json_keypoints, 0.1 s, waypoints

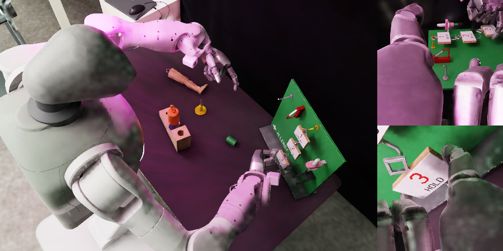R 564 -389 99, 92 -37 -10, -37 -93 -1, 62, tips -56 -61 202, -54 -138 201, -26 -78 97, -6 -81 91, 13 -87 80. L 530 -76 264, -56 -81 -18, 63 -27 -73, 84, tips -61 52 195, -65 152 194, -28 80 95, -8 83 91, 11 89 81. Camera -20 -527 1156, 33 39 -86, 77 -64 0
{"right": {"points": [453.3, -344.5, 110.8, 579.5, -350.4, 99.2, 549.2, -426.7, 98.5], "thumb": [-56.0, -61.0, 201.5], "index": [-54.2, -138.0, 200.7], "middle": [-26.1, -78.3, 96.7], "ring": [-6.4, -81.0, 91.1], "little": [12.7, -87.3, 80.0]}, "left": {"points": [597.3, 20.9, 286.4, 562.3, -89.9, 226.2, 497.3, -61.9, 302.4], "thumb": [-61.0, 51.5, 194.6], "index": [-64.8, 151.6, 194.3], "middle": [-27.8, 80.3, 94.8], "ring": [-8.5, 82.7, 90.6], "little": [10.6, 88.9, 80.5]}}

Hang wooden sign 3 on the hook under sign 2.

{"right": {"points": [459.7, -346.1, 111.4, 578.1, -371.3, 98.8, 563.5, -408.4, 99.2], "thumb": [-56.0, -60.8, 201.5], "index": [-54.1, -137.8, 200.7]}, "left": {"points": [597.0, 21.1, 287.1, 563.3, -89.8, 225.7, 496.4, -61.6, 302.7], "thumb": [-61.0, 52.0, 194.7], "index": [-64.4, 150.8, 194.5]}}
